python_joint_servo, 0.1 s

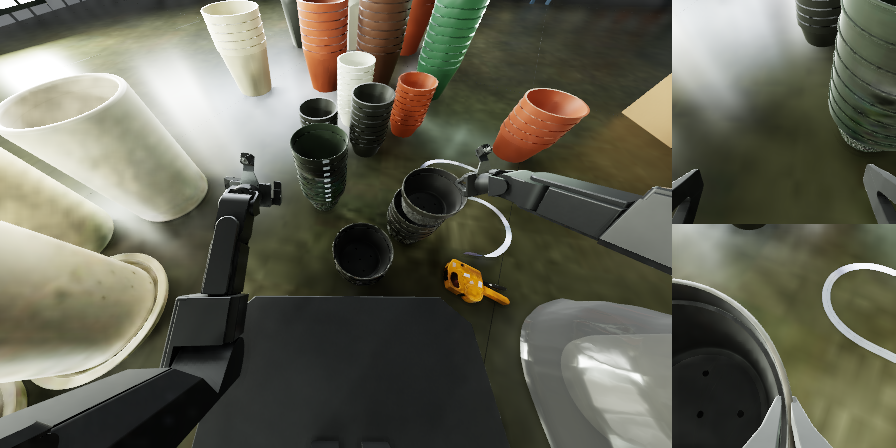R joints -48 53 75 -70 -74 -4 19, 661 -385 287, 68 15 -72, 23 -97 2, 5. L joints 8 -9 0 96 1 -1 -46, 612 263 330, 85 7 -52, 0 -99 -14, 99. Torso joints 323. Base. Camera 218 24 768, 50 1 -86, 1 -100 -1
right.servo_j([-0.839, 0.932, 1.314, -1.219, -1.286, -0.066, 0.339])
right.gripper.move(0.005)
left.servo_j([0.132, -0.158, 0.005, 1.684, 0.023, -0.023, -0.795])
left.gripper.move(0.099)
torso.move(0.323)
base.move(0.000, 0.000, 0.000)

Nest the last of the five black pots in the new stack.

right.servo_j([-0.835, 0.895, 1.314, -1.144, -1.285, -0.021, 0.285])
right.gripper.move(0.000)
